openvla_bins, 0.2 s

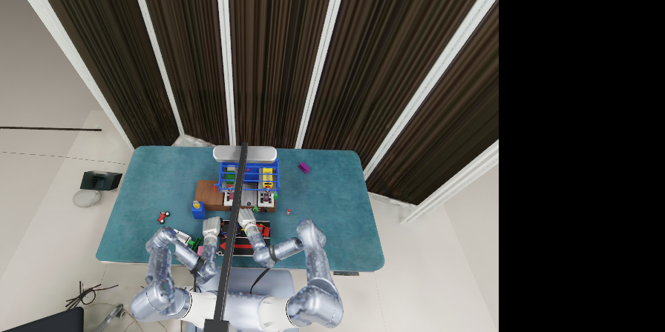R -75 287 1258, -73 50 47, -21 -81 55, 55, tips -25 89 117, -39 134 135, -34 77 77, -48 82 64, -65 80 58. L -125 318 1281, 49 42 77, -18 -81 56, 41, tips -5 95 121, 12 126 148, 13 82 72, 32 78 72, 49 80 66. Camera 1273, 0 -57 -82

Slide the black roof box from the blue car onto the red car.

125 131 132 128 128 128 132 128 128 128 128 128 128 128 128 128 128 128 128 128 128 128 128 128 128 128 128 128 66 128 128 128 128 128 128 128 128 128 128 128 128 128 128 128
